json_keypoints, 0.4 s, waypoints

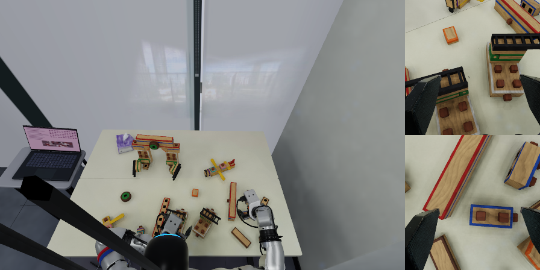R 303 -306 98, 50 19 -84, 31 -95 -3, 79. L 236 -14 140, 71 -49 -51, -57 -82 0, 79. Camera -62 -68 1000, 68 -4 -73, -3 -100 2
{"right": {"points": [242.5, -328.9, 199.3, 287.7, -258.6, 100.0, 318.2, -352.6, 96.6]}, "left": {"points": [150.4, 44.6, 200.9, 207.6, -54.8, 140.1, 263.6, 26.9, 139.8]}}

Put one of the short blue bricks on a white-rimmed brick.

{"right": {"points": [245.3, -338.8, 184.5, 291.1, -275.8, 80.7, 314.2, -372.2, 79.7]}, "left": {"points": [150.2, 44.5, 200.7, 207.1, -55.4, 139.9, 263.6, 27.1, 139.5]}}
